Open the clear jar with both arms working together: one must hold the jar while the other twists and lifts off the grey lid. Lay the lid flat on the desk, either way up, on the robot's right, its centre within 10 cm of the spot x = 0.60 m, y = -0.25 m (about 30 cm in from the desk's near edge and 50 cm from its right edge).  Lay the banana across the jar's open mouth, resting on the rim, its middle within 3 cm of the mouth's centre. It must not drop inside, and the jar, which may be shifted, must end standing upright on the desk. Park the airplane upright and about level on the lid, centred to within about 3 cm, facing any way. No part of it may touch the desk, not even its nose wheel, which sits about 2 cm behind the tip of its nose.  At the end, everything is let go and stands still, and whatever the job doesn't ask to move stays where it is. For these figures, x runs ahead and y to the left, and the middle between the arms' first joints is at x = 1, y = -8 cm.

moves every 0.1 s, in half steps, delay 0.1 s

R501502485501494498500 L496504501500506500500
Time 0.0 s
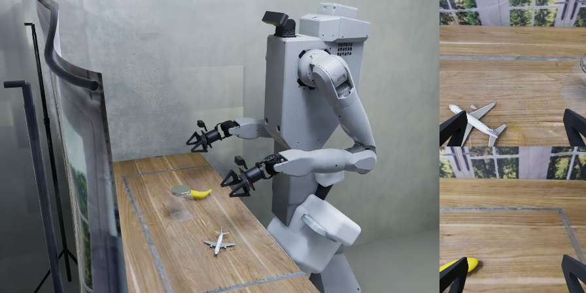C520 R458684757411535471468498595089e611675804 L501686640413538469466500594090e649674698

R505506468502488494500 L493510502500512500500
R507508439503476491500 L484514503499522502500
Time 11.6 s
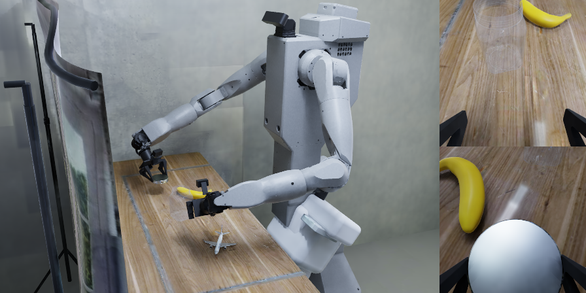C520 R426719728551568447428499431082e488643804 L478703632477560577596500529090e595659617

R508560484 L531478377454536492500
R502542488 L533478378453536494500e480418425
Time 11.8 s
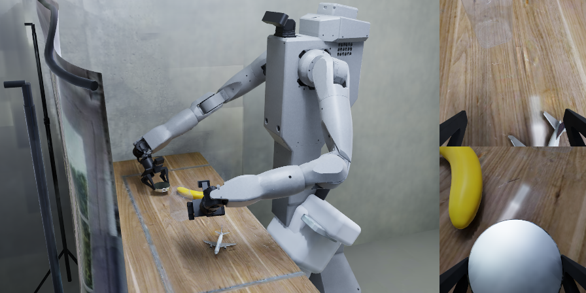C520 R428727726552567447429500430082e488645798 L481702621489572569599500515090e592652611

R497526497 L532482380454536499500e489418428
R496518501 L537484373451538500500
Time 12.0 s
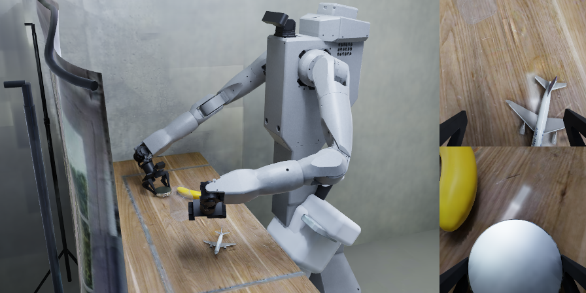C520 R428730725552566447429499429082e489646794 L485702612499582558600500501090e590646605

R496508501 L532494386457532502500
R496502501 L524508413464526504500
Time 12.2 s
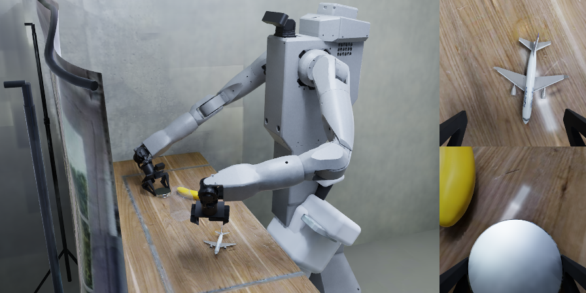C520 R428730725553566447429500429082e488646793 L488700596505592540599501487090e591639600

R495502502 L520530461480516503500e512470477
R496502501 L518544498492506499500e510480484
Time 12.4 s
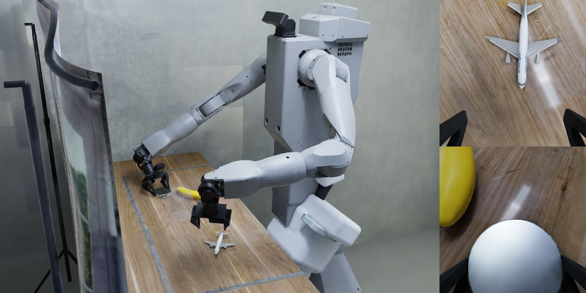C520 R428730725553566447429500429082e488646793 L490703593506594534598501482090e591638598

R496502501 L508522501
R495502502 L498498493
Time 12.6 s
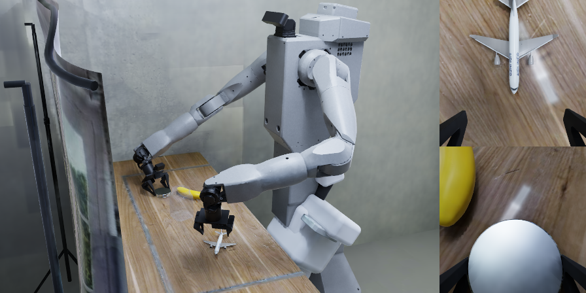C520 R428730725553566447429500429082e488646792 L492708595508594534598499481090e592637598

R495502502 L496492494
R497504503 L499496497
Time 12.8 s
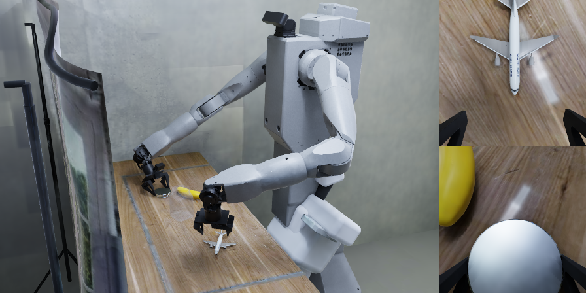C520 R428730725553566447429500429082e488646792 L491707595507594534598500481090e592637598

R497502503 L501500496
R497502503 L501502496
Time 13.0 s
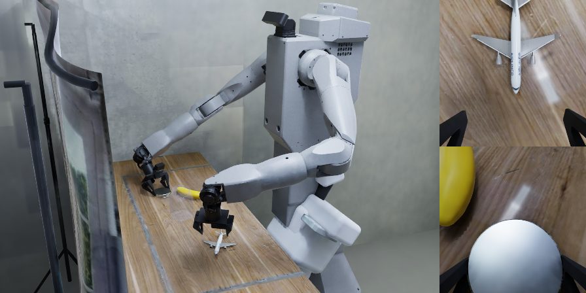C520 R428730725553566447429499429082e488646792 L491707595507594534598500481090e592636598

R496502501
hold
R497502501e495494507
R497502503e495494507
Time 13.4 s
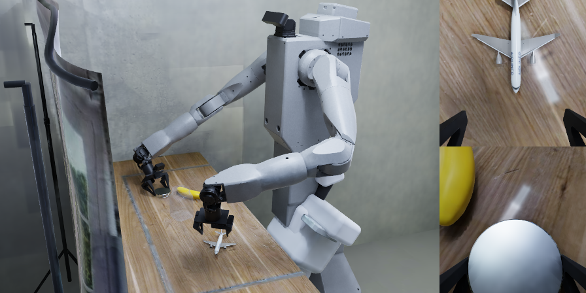C520 R428730725553566447429500429082e488645792 L491707594507594534598500481090e592636598

R496500501
hold
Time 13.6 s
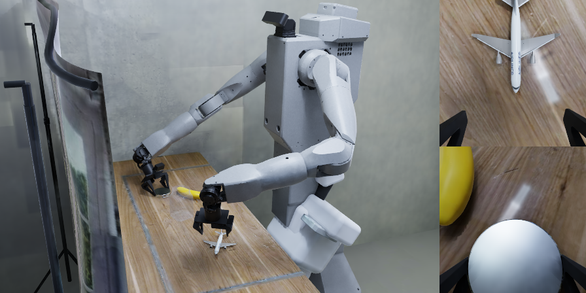C520 R427730725552567447429499430082e488645793 L491707594507594534598500481090e592636598

R504502501
R503502503
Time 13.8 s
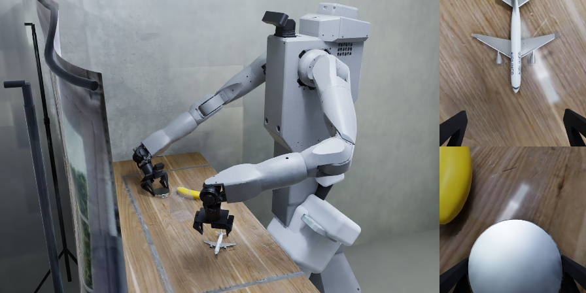C520 R427730725552567447429499430082e488645793 L491707594507594534598500481090e592636598

R502500501501502498514 L501510503500500500461
R501500498501502498509 L502520505500500500461
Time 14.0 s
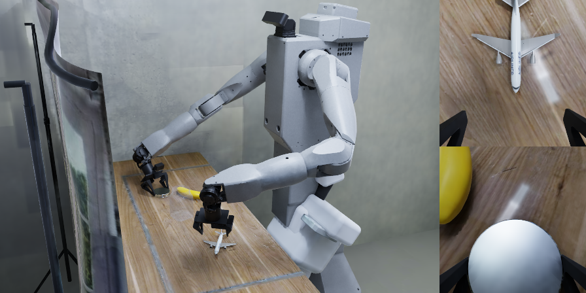C520 R427730725552567447429499430082e488645793 L491707594506594534598500481075e592636598

R501488498500500500507 L505542515500502500476
R500478500 L510560519
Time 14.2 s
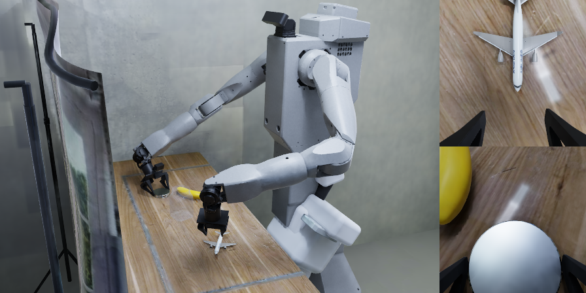C520 R427730725552567447429499430088e488645794 L490708594505594533598501482048e592637598

R499458504 L512578532e493520514
R496444505 L510584538e491522518
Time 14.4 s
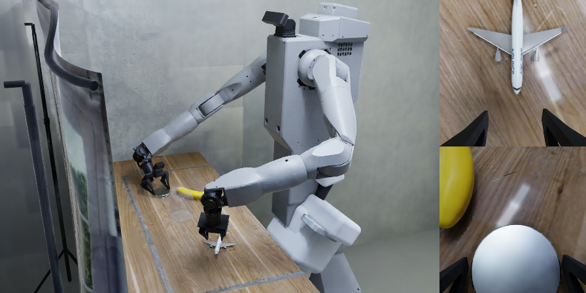C520 R428725725552567447429499429088e487644798 L492719597506594533598500481050e592639600

R504424508502498501500 L505564529
R511410506503494503500 L498546523
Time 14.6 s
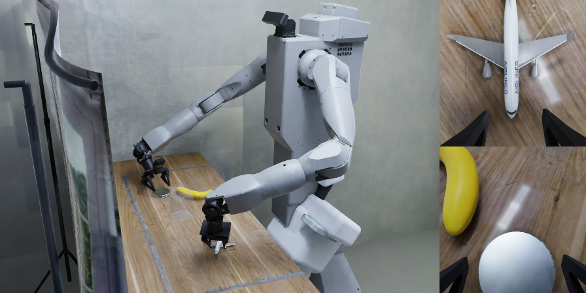C520 R429721725552567448429500429088e487643803 L493724599507594533598499481050e591641601

R538414507506482508500 L498532516
R559426508509472512500 L502526513
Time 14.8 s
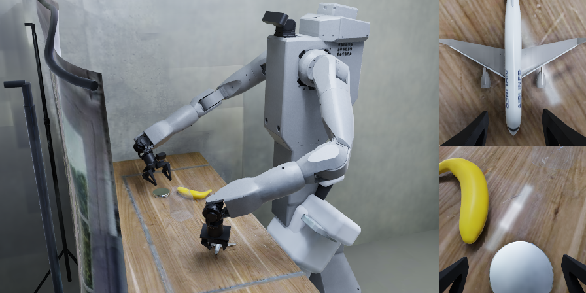C520 R432712725553569451433499426088e487640810 L492727600506594533598500481050e591642602

R573454503510470514500e495464562 L501514509
R580478496510472514500e498470548 L502508507
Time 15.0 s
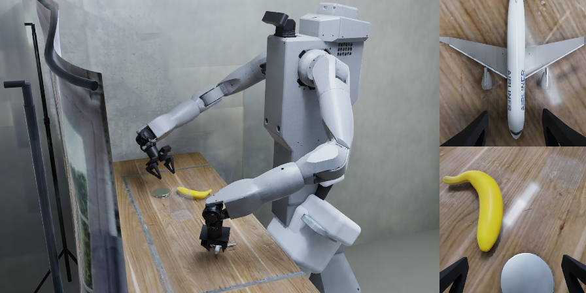C520 R439706725555573460442499419088e487637817 L492728600506594533598500481050e590643602

R558500491506484508500 L502504507
R538516488503494503500 L500504506
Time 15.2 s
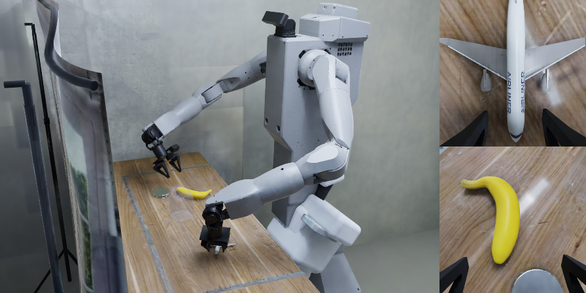C520 R447706724556576466449499414088e487636819 L492728600506594533598500481050e590643603

R515516495 L501502504
R507508498 L501502504
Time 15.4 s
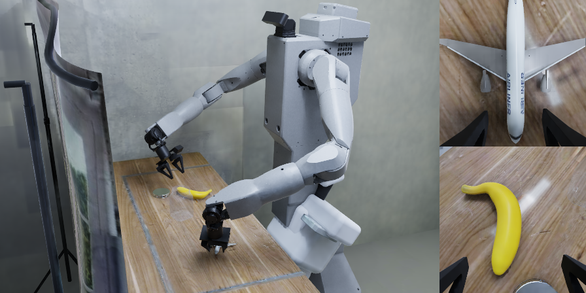C520 R448708723555576466448499414088e487636820 L492728601506594533598500481050e590643603

hold
hold
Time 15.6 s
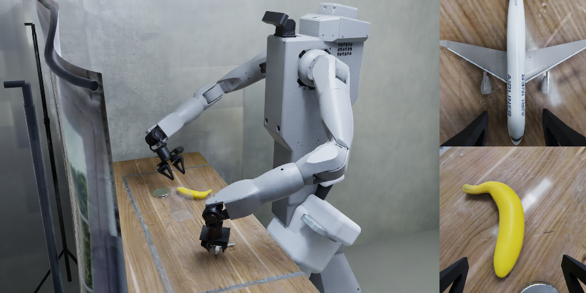C520 R448708724555576466448499414088e487636820 L493728601506594533598500481050e590643603

hold
hold
R506506496500500500491 L501500504
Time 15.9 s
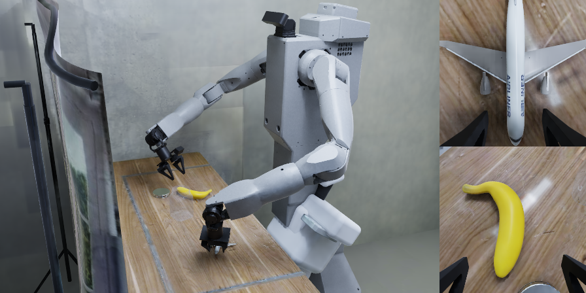C520 R448708724555576466448499414088e487636820 L493728601506594533598500481050e590643603

R511514493500498500491 L500500506
R521526488500496500495 L502502507
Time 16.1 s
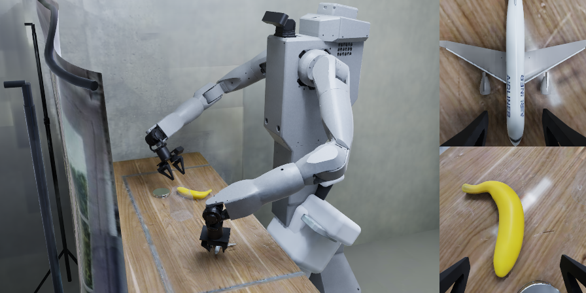C520 R449709723554577467449499414079e487637819 L493729601506594533598500481050e591643603

R532538482 L502502507
R542550477499494497500 L502502505
